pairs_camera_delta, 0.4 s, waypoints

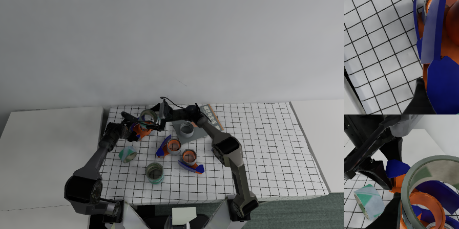R -115 21 986, -96 11 26, 3 -86 50, 91. L -224 98 999, 2 15 99, 88 47 -9, 43. Camera 1066, 0 -52 -85

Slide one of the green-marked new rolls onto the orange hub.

R: position x=-12 y=+19 z=-2 rotation rx=+1.2 ry=-3.2 rz=-1.5 grip=-41 | L: position x=+0 y=+0 z=+0 rotation rx=+0.1 ry=+0.0 rz=+0.0 grip=-43
